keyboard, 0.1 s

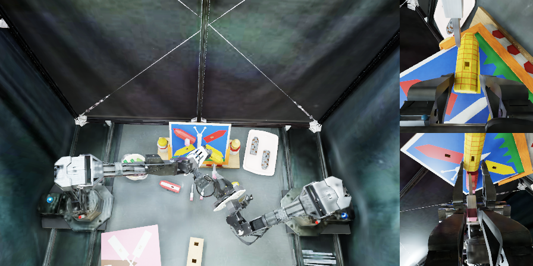R 90 1031 307, -39 11 91, -58 74 -34, 12. L 61 1067 412, 61 66 44, -57 75 -34, 32. Camera 1244, 2 90 43, 100 -3 0

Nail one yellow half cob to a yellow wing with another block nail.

R> a1 f3 w3 x12 L> d1 f2 w3 q1 l1 x32
